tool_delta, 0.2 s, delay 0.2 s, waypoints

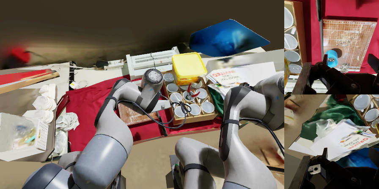R 504 676 396, 29 86 41, -82 0 57, 88. L 13 830 450, -7 97 22, -96 0 -30, 88. Camera 1096, -1 86 51, 100 1 0

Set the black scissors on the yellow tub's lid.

R501500500500499500500 L514439514501503497500
